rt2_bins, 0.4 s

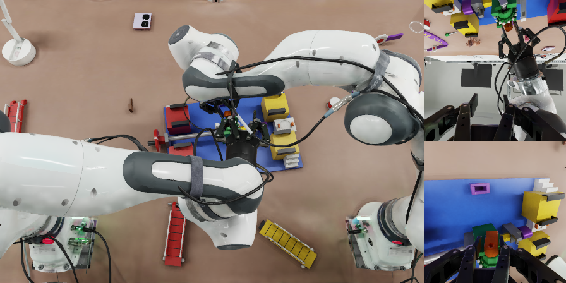R 358 -29 111, -20 -39 -90, 14 -92 36, 35. L 252 -62 322, 97 -11 -23, 11 99 -2, 47. Camera -94 15 1027, 35 1 -94, 1 -100 -1

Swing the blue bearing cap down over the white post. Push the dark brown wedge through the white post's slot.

0 128 128 128 128 128 128 150 128 128 128 128 128 128 116
